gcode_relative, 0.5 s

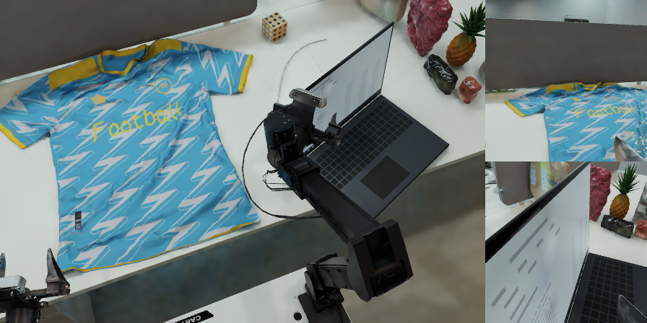R 339 -420 234, 59 -78 -21, -78 -62 10, 88. L 242 259 216, 96 -26 12, -27 -96 2, 88. Camera -212 -16 1115, 47 -19 -86, -37 -93 0

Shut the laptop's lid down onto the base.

T1 G91 G1 X-58.4 Y-19.8 Z-6.4 A6.5 B2.1 C0.3 S87.8
